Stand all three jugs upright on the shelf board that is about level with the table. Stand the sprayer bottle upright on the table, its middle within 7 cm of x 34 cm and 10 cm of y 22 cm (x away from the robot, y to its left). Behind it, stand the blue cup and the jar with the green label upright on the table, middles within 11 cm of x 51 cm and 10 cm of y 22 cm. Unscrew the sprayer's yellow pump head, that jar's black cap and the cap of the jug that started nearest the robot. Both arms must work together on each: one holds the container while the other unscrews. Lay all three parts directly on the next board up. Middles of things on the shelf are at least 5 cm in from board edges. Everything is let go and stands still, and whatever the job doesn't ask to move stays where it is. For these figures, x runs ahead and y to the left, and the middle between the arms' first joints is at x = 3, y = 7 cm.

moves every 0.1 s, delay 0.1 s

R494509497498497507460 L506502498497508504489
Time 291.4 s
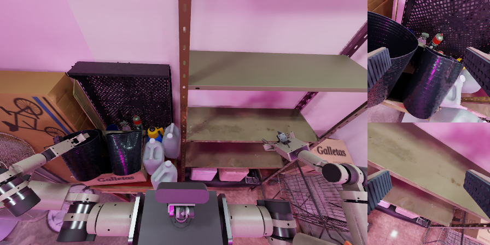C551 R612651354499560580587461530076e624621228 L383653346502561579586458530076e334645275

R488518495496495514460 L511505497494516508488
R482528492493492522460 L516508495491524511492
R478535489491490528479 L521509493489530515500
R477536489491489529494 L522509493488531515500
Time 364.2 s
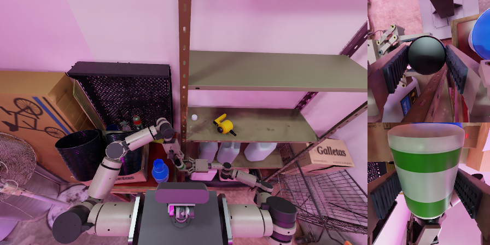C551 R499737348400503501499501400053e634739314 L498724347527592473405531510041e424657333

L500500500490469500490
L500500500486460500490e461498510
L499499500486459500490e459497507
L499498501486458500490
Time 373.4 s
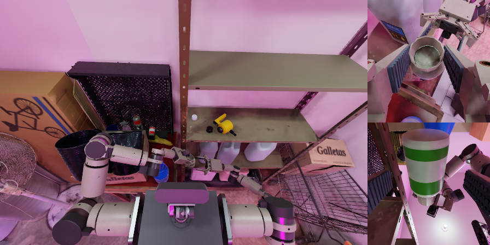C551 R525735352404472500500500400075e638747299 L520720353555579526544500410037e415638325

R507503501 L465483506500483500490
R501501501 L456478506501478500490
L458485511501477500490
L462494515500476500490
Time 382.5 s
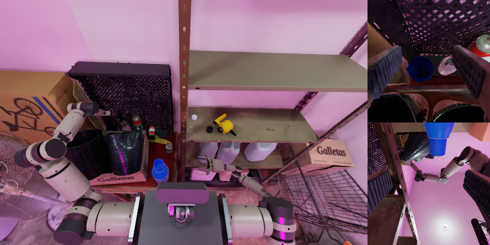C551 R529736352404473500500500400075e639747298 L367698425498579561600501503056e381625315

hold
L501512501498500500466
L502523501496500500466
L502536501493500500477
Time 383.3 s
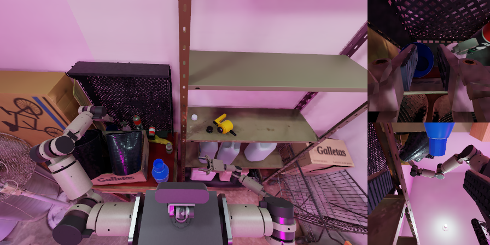C551 R529736352404473500500500400075e639747298 L368721426498587549600501502023e378637325

L506546501496500500500
L505541501e492519510
L505537500e489517507
L505531499
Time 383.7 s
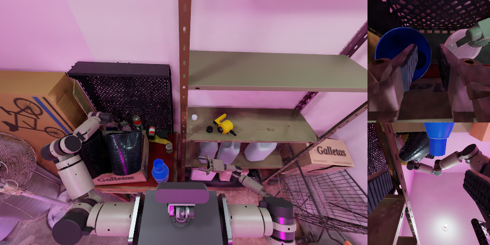C551 R529736352404473500500500400075e639747298 L370739427498589545600501502023e378646332

L503525499
L501516499
L501510499
L501505500500499500478e494504500
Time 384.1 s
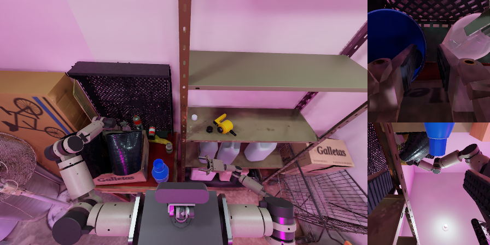C551 R529736352404473500500500400075e639747298 L372748427498589545600501502023e377650334

L500501500500499500478e493502499
L500501499500500499489
L500501499500500500494
L500500500500500500494
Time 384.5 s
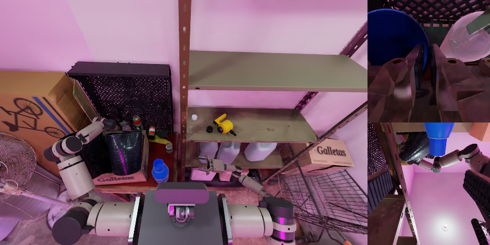C551 R529736352404473500500500400075e639747298 L372749427498589545600501502007e375651334

L500500500500500500494
hold
hold
L500496500
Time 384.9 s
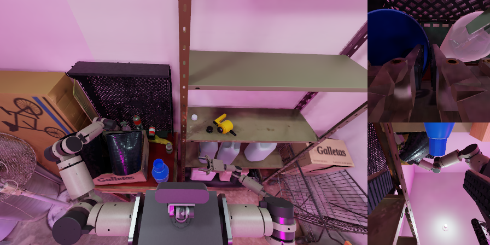C551 R529736352404473500500500400075e639747298 L372749427498589545600501502007e375650334

L500492500
L500486500
L500482500
L500486501
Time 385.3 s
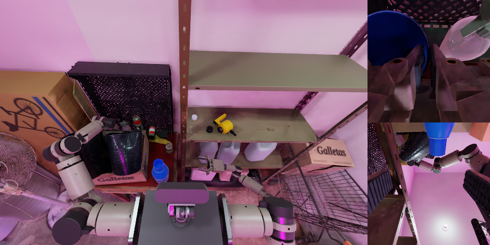C551 R529736352404473500500500400075e639747298 L372745426498589545600501502007e375649333

L500492501
L501496501
hold
hold
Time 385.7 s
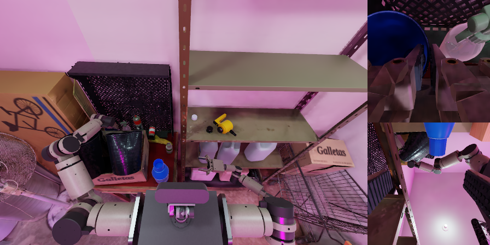C551 R529736352404473500500500400075e639747298 L372742427498589545600501502007e375647332

hold
L500489500
L500479500
L499465501502500500494
L499454500503499500494
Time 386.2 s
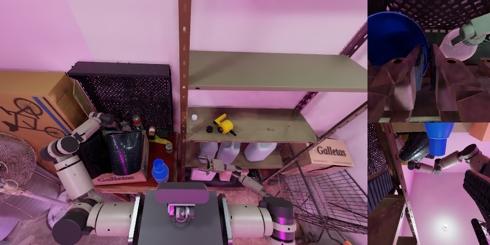C551 R529736352404473500500500400075e639747298 L372735426498589545600501502007e375644330

L499448500505498500495
L499445500507498500495
L499445499507498500495
L500447499507498500495
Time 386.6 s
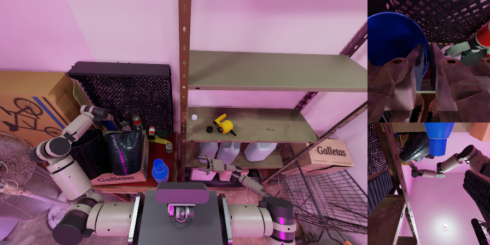C551 R529736352404473500500500400075e639747298 L371712426497585552600501505007e376635322

L507453498506498500495
L513459498505499500495
L520466498504499500495
L527473497503499500495
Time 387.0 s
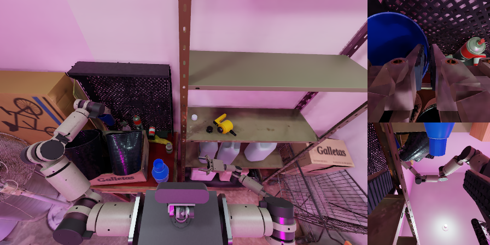C551 R529736352404473500500500400075e639747298 L375693425495581559600500507007e379627315

L535481497
L541487497e520493496
L547493497e523495498
L552498496
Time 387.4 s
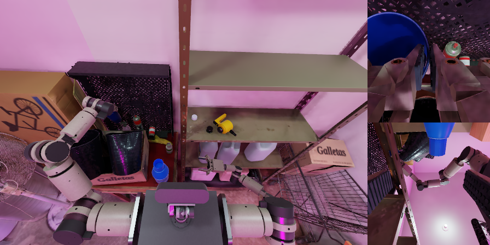C551 R529736352404473500500500400075e639747298 L392685424495579560600500508007e388623313

L553499496
L553498496
L553500495
L553501494e527506504
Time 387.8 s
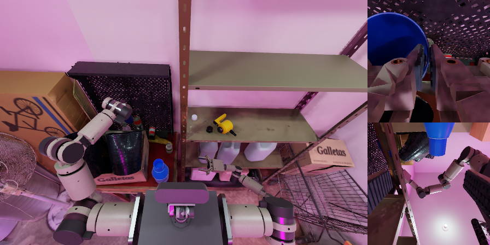C551 R529736352404473500500500400075e639747298 L415685422495580560600500508007e402622313

L551502490499499500495e523507503
L549505486498499499495
L547507482498500500495
L545508478497500500495
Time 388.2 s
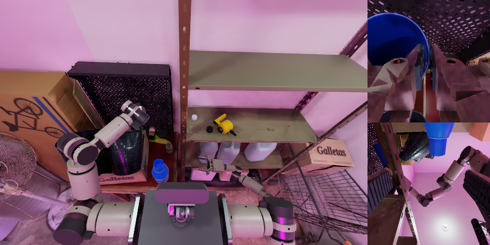C551 R529736352404473500500500400075e639747298 L438686416495581559600500509007e414625312

L543510474497499500495
L541512471497499500495
L536517471497499500495e510504497
L531521474497499500495e506504501
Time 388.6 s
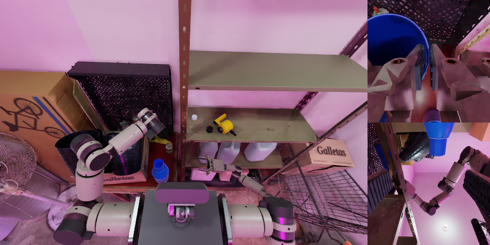C551 R529736352404473500500500400075e639747298 L456692404494584555599500511007e425626309

L525529477496499500495
L519534479497498500495
L511540483497498500495
L505544487497498500495e502506507
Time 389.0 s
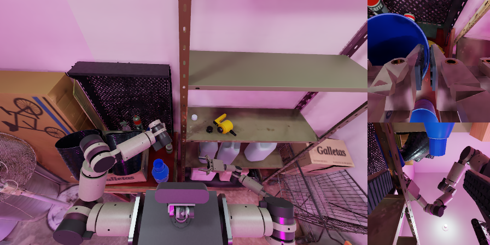C551 R529736352404473500500500400075e639747298 L466705394493586550599500513007e430628308

L501549489498498500495e501508510
L499553490498498500495
L497552491497498501495
L497552491497498501495
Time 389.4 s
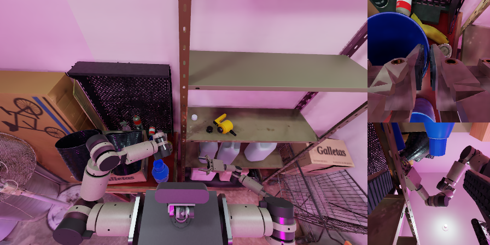C551 R529736352404473500500500400075e639747298 L467727390492588547599500517007e433632311

L497547492
L497541494499498500495
L497532496e502514513
L499524498e497512514
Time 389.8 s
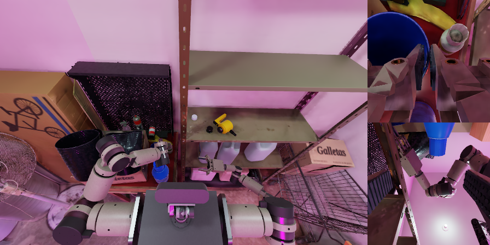C551 R529736352404473500500500400075e639747298 L466747387490589545598501519007e439639313

L501517498
L500510499
L499504500
Le495501505
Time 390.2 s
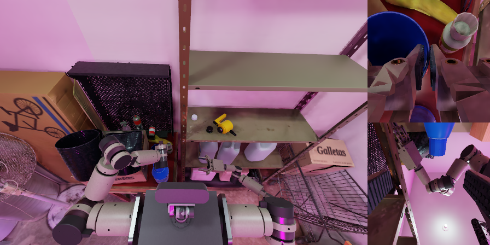C551 R529736352404473500500500400075e639747298 L466753387491589545598501519007e439642316

Le495501505
hold
hold
hold
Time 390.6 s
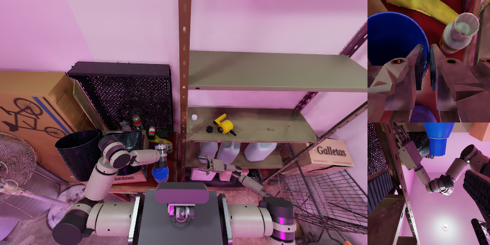C551 R529736352404473500500500400075e639747298 L466753387490589545598501519007e438642317

L500494499499500500521
L500488499499500500521
L501479500500500500516
L501472500e482489502
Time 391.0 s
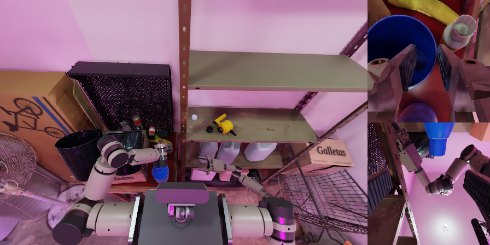C551 R529736352404473500500500400075e639747298 L466749386490589544598501519025e435640317

L501468498e479487501
L501465495
L501462494
L501461493
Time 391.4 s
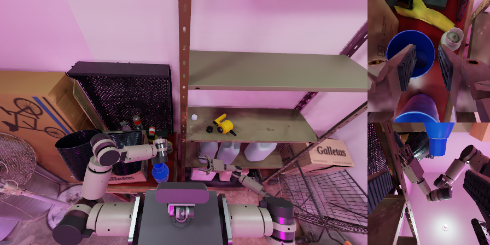C551 R529736352404473500500500400075e639747298 L466734385490589544598502520026e429635316

L501471495
L501482498
L500492499
hold
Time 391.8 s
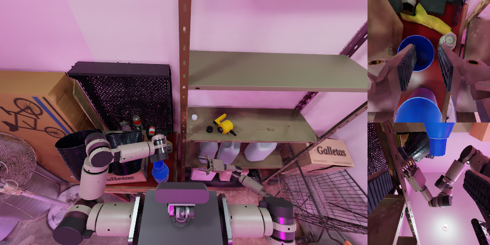C551 R529736352404473500500500400075e639747298 L466724383490589544598501520026e425631314

hold
hold
hold
hold
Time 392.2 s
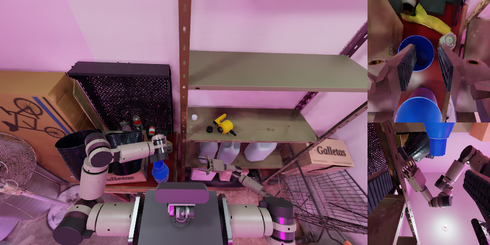C551 R529736352404473500500500400075e639747298 L466723383490589544598501519026e425630314

hold
hold
hold
hold
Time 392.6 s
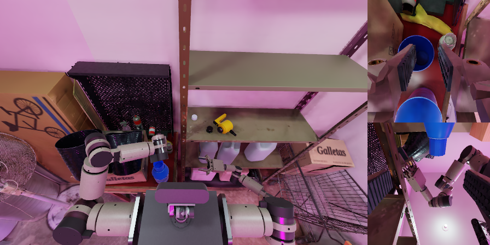C551 R529736352404473500500500400075e639747298 L466723383490589544598501519026e425630314

hold
hold
hold
hold
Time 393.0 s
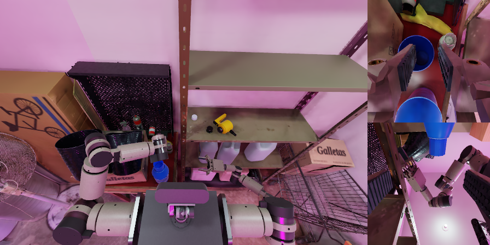C551 R529736352404473500500500400075e639747298 L466723383490589544598501519026e425630314

done
